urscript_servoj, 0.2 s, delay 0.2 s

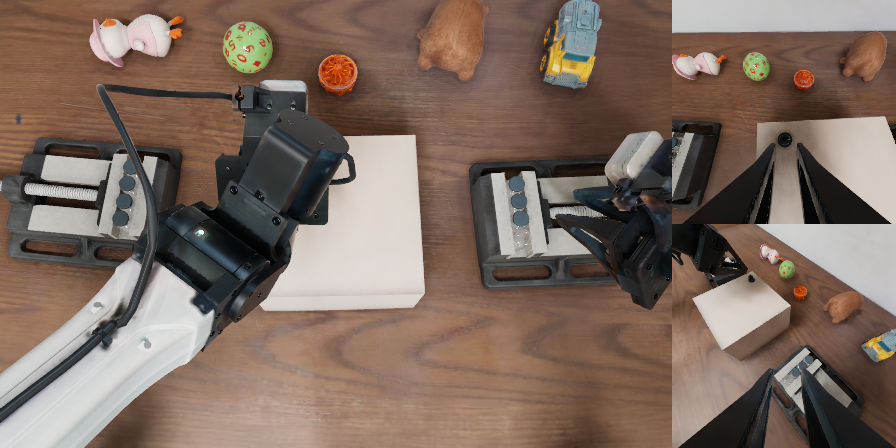R joints -17 77 57 -45 -47 -57, 313 -215 203, 49 62 -62, 78 -62 0, 27. L joints -36 94 62 -19 -22 -26, 381 61 148, 69 -2 -72, -1 -100 1, 21. Camera 151 -2 712, 27 1 -96, 3 -100 -1
servoj([-0.2936, 1.3484, 0.9941, -0.7830, -0.8247, -0.9983]) # right
rq_move(179) # right
servoj([-0.6282, 1.6370, 1.0739, -0.3308, -0.3822, -0.4602]) # left
rq_move(197) # left

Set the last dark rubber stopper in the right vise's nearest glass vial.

rq_move(178) # right
servoj([-0.6266, 1.6381, 1.0706, -0.3258, -0.3930, -0.4603]) # left
rq_move(194) # left
